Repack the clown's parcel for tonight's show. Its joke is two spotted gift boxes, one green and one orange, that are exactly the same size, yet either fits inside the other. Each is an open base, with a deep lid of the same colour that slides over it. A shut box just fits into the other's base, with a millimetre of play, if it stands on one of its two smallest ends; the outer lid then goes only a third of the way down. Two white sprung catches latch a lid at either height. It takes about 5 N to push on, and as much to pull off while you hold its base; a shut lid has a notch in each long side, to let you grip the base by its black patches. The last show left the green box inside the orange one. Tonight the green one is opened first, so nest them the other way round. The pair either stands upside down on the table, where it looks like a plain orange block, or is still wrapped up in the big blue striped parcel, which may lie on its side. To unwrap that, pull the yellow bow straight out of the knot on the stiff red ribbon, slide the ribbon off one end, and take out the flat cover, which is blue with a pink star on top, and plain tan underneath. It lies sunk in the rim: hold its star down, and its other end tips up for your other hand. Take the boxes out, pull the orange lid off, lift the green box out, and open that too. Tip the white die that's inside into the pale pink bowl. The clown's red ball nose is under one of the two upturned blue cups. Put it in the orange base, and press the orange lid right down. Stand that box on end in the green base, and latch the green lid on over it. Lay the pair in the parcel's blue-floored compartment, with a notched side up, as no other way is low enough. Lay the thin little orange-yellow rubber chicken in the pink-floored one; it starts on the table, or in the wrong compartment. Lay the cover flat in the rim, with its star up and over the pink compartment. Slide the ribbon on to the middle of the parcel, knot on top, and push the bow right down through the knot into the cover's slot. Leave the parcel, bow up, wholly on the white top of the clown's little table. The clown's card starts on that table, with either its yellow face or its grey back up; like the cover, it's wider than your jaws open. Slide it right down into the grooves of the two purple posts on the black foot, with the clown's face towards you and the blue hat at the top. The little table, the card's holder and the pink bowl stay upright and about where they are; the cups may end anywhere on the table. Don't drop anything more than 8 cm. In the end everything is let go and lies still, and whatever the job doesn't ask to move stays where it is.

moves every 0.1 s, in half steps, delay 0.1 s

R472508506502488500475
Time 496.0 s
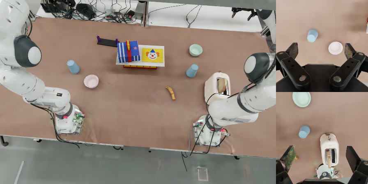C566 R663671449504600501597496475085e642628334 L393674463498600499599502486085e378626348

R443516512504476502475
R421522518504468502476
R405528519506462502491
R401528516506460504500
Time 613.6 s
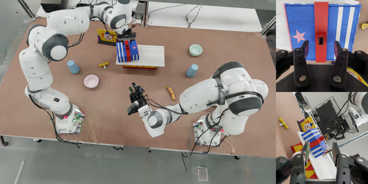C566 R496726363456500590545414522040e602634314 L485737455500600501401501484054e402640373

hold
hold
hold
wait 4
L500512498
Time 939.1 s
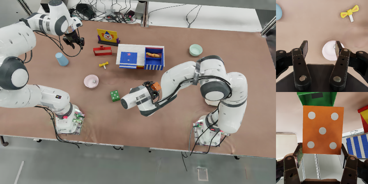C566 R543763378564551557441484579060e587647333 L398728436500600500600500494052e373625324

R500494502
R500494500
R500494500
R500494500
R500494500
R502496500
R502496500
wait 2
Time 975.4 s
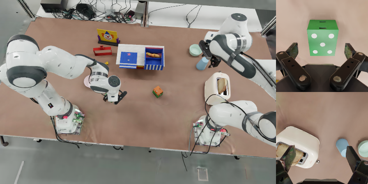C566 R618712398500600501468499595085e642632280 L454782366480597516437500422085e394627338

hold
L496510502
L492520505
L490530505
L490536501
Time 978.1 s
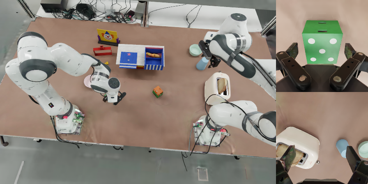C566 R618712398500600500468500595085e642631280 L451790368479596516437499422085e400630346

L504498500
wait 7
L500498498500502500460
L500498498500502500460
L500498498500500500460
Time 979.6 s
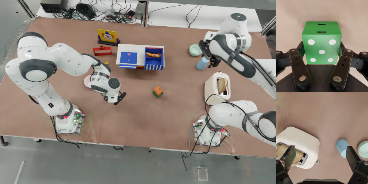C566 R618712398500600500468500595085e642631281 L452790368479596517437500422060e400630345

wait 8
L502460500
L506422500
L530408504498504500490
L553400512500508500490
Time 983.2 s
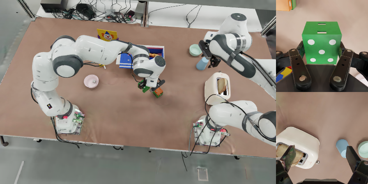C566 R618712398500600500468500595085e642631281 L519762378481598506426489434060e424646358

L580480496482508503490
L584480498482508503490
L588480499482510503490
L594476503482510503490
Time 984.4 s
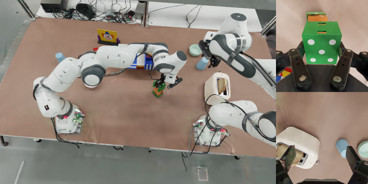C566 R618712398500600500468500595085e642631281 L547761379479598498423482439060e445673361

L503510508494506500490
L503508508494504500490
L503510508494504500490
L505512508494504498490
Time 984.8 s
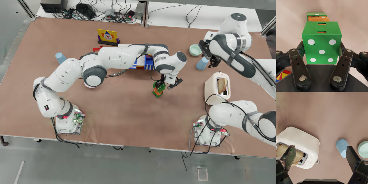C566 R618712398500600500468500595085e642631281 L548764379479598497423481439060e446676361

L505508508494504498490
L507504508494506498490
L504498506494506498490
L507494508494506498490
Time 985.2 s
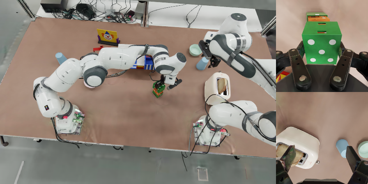C566 R618712398500600500468500595085e642631281 L547766379478598497423481439060e447677361

L507494508494504498490
L507494508494504498490
L506494506494504498490
L504496506494504498490
L504494506494504498490
L504494506494504498490
L504494506494504498490
L504494506494504498490
L504494506494504498490
L504496504494504498490
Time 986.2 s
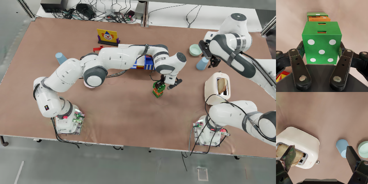C566 R618712398500600500468500595085e642631281 L548766380479598497422481440060e447677361

hold
hold
L496500498
L494498496
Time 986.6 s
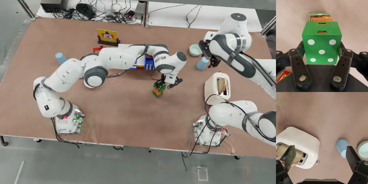C566 R618712398500600500468500595085e642631281 L549766380480598497421482441060e447678361

L494498496
L496496494
L496496494
L497496492
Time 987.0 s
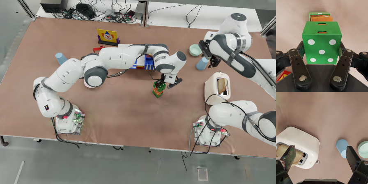C566 R618712398500600500468500595085e642631281 L548766381479598497421481441060e447678361

L497498492
L497498492
L497498492
L497498492
L497498492
L497498492
L498498494
L500498496
L500500496
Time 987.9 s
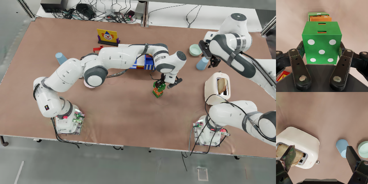C566 R618712398500600500468500595085e642631281 L548765381479598496421481442060e447678361

L500500496
L500500494
L500506496
L502514496498500498490
L502520496
L502524496
L504526496
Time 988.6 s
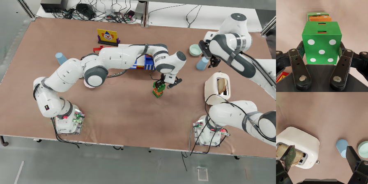C566 R618712398500600500468500595085e642631281 L548767381478598496421480442060e447678362

L506526498
L504526496
L504524494
L501518488
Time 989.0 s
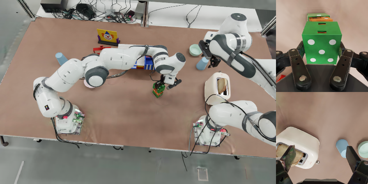C566 R618712398500600500468500595085e642631281 L548770380478597495421479442060e448680362

L501512482
L498508476
L496506474
L494504474504498498490
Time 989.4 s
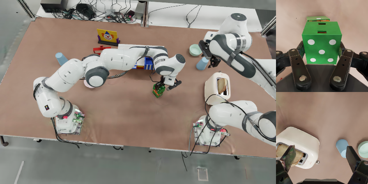C566 R618712398500600500468500595085e642631281 L548772378479598494421479443060e448680362

L492504475508498497490
L490504477512498497490
L488502479518496497490
L487500483522496498490
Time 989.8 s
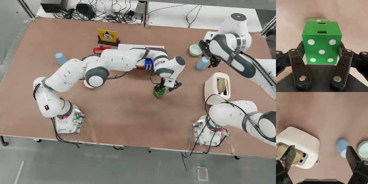C566 R618712398500600500468500595085e642631281 L549774375480598494420480443060e448680361

L483498489528496498490
L481498493530498498490
L482498497530498498490
L480498500530498498490
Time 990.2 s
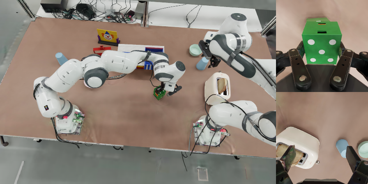C566 R618712398500600500468500595085e642631281 L550776372481598500420485442060e448678359

L480498502530498496490
L480498502530498496490
L478498502530498496490
L478498502528498496490
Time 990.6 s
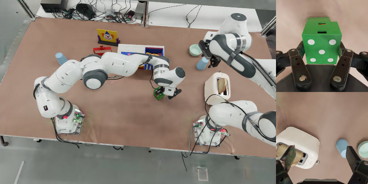C566 R618712398500600500468500595085e642631281 L550777371482598509420491440060e448675357

L478500502528498496490
L478502502528498496490
L478502502528498496490
L478504500528498496490
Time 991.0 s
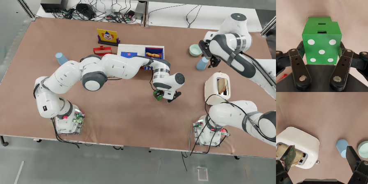C566 R618712398500600500468500595085e642631281 L550778370483597518420497440060e448673354

L478506500528498496490
L478508504526498496490
L479510508522498496490
L479510516518498497490
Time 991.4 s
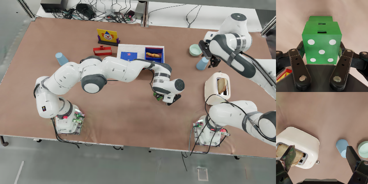C566 R618712398500600500468500595085e642631281 L550778369484595527420504440060e448672351

L480510524514498497490
L480510530512498497490
L482512533510498497490
L483510537508498497490
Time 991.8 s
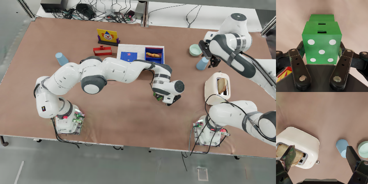C566 R618712398500600500468500595085e642631281 L549779371484594530420505440060e448672350

L489506535504500498490
L490504533498500498490
L492506533494502498490
L496506530488502499490
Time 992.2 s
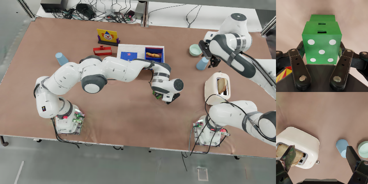C566 R618712398500600500468500595085e642631281 L548779375483594530421505439060e448672352

L500508524484500499490
L501514516484500499490
L505518510488500499490
L504524504492500499490
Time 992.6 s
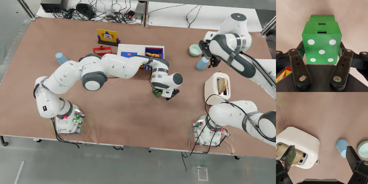C566 R618712398500600500468500595085e642631281 L548780379483595524421501439060e447673355

L504528498
L504526496
L504522496
L506514496
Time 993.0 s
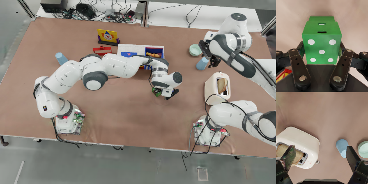C566 R618712398500600500468500595085e642631281 L547782379482596523421500439060e448674356

L506510498
L506510496
L506510496
L504510496
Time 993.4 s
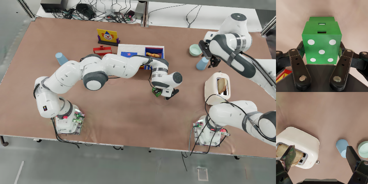C566 R618712398500600500468500595085e642631281 L548782379482596523421500439060e448675356

L504510496
L504510496
L504510496
L504510496
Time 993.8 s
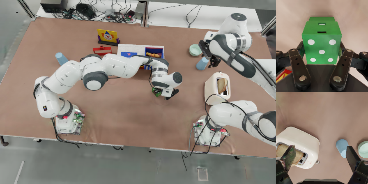C566 R618712398500600500468500595085e642631281 L548782379482596523421500439060e448675356

L504510496
L504510498
L502510498
L502510498
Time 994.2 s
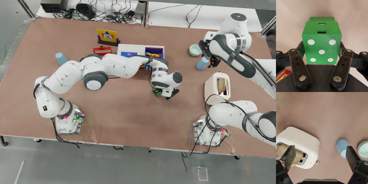C566 R618712398500600500468500595085e642631281 L548782379483596522421500439060e448675356

L500514498
L500520498
L500526498
L500530498
L500530498
L500530498
L500530498
L500530498
L500530498
L500530498
L500530498
L500530498
R471502492496496502500 L500510498
R443504486492492505500 L500492498
R412504481488490507500 L500472498
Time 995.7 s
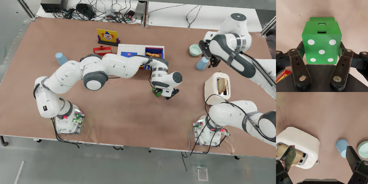C566 R617712398500600500468500595085e642631281 L548782379483596522421500439060e448675356

R420504482488492507500 L500472498
R414504480486492507500 L496450496504500496490
R410502481484492507500 L490428497508498493490
R398502478483490509500 L484406497511498491490
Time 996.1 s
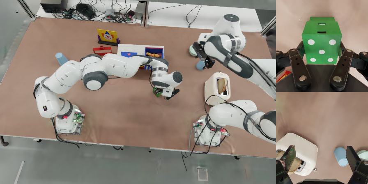C566 R607714396497600498462501593085e643631283 L549781379484596521421500439060e447674356

R418500482484492507500 L476412500512496493490
R414500482484492507500 L460412499517494489490
R410500481483492509500 L450418498523492482490
R396500476483492509500 L440420499528490478490
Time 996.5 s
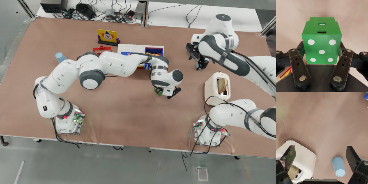C566 R596714393494600493458504590085e642629287 L551773377490597523421506439060e445668355

R416500480484494507500 L438432507527492484490
R414500480484492507500 L432430509529492482490
R408500479485492509500 L433426513531492480490
R398500476483490511500 L435422511534492475490
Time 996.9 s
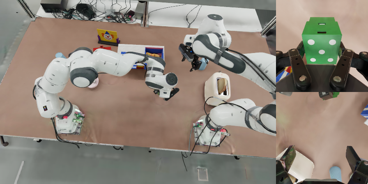C566 R585715391491599488453506588085e641628291 L548767375498595530424519437060e438657352

R416500480485492509500 L439432511529492482490
R414500480484492507500 L438428507529492480490
R408500479485492509500 L440424507528492476490
R396500476483490511500 L440418507532492472490
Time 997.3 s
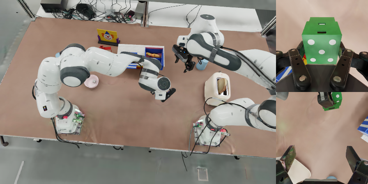C566 R574716388488598483449508585085e640626297 L544762375506592539429532438060e432649349

R414500480485494509500 L444428506526494478490
R412502481485492509500 L442426502526494476490
R406502481485492509500 L444422504526494472490
R394502476485490511500 L442418504528492468490
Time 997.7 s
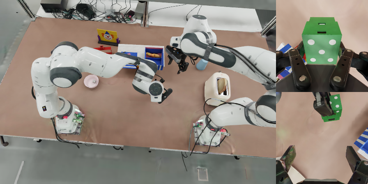C566 R563716385485596478445510583085e638626302 L540756374515586548434545440060e425643346

R412500483487492509500 L446428504522494474490
R408500483487492511500 L444426502522494474490
R404502483487492511500 L446422502524496470490
R392502480487492513500 L444416502526494466490
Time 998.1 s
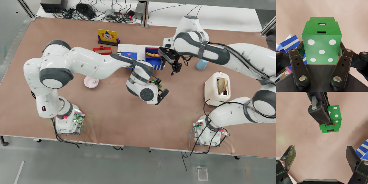C566 R552717382483595472440512579085e635625308 L537750373524580555442557442060e419638342

R411502485489492511500 L448428502520496472490
R408502483489492511500 L446424500520496472490
R411500485487492511500 L450424502520498470490
R409500485487492513500 L452424504520498470490
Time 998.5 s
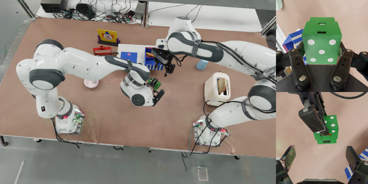C566 R541718380480593468437512576085e631625314 L533744373532572562450568446060e412634339

R415500484489494513500 L452428502518498471490
R431500489491494511500 L458436501516498477490
R451498492492496507500 L458436503516498477490
R467496494494498506500 L460436503516498477490
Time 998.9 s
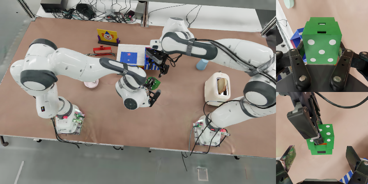C566 R532719378478591465434513574085e628626319 L530739372538565566457575450060e407631337

R476494496494498506500 L460436505516498477490
R477494494494498504500 L460436507516496479490
R479494494494498504500 L460436507516496479490
R479494494494498504500 L462436507516496479490
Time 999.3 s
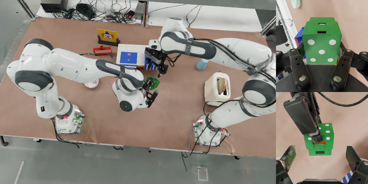C566 R531719378477591464434513574085e628626320 L528737371542560567463580452060e404630336

R479494494494498504500 L464436505516498479490
R481496493494498504500 L464438505515498481490
R481496493494498504500 L468444506513498483490
R481496493494498504500 L471448508513498485490
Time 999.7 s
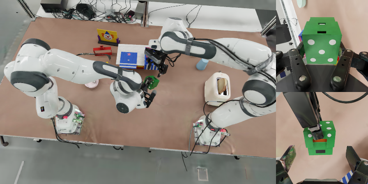C566 R531718379477591464434513574085e627626320 L527734371545556569467582454060e401629335

R481496493494498504500 L475452508511498487490
R481496493494498504500 L477454508511498489490
R483496493 L476456506511498489490
R490496495 L478454506511498489490
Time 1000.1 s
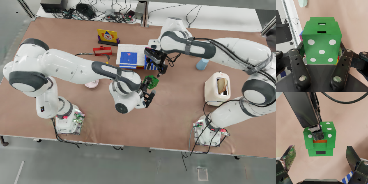C566 R529718378476590463434513574085e627626320 L526733371545556570468583454060e400629335

R494498496 L478456506511500489490
L478456506511500489490
R502498498 L478456506511500489490
R504498496 L478456506509498489490
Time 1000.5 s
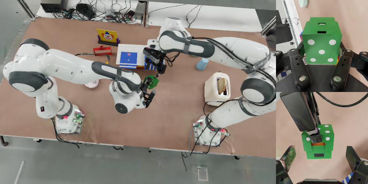C566 R528718378476589462433513573085e626626322 L526733371545555570468583455060e400629335

R504498496 L478454506509498489490
R504498498 L478454506509498489490
R504498498 L478454506509498489490
R504498498 L478454506509498489490
R504498498 L478456506509498489490
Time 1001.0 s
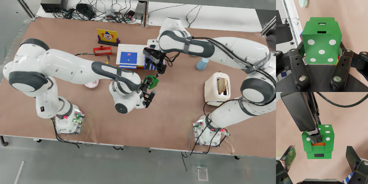C566 R528718378476589462433513573085e626626322 L526733371545555570468583455060e400628335

R504498498 L480458505509500489490
R504498500 L484464503507500491490
R504498500 L488472505506500494490
R504498500 L492476505504500496490
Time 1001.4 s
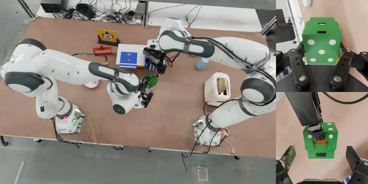C566 R528718378476589462433513573085e626626322 L524731371546552571470585457060e398628334

R504498500 L496478504504500496490
L496478504504500496490
L496478504504500496490
L496478504504500496490
L496478504504500496490
L496478504504500496490
L496480504
L496486502
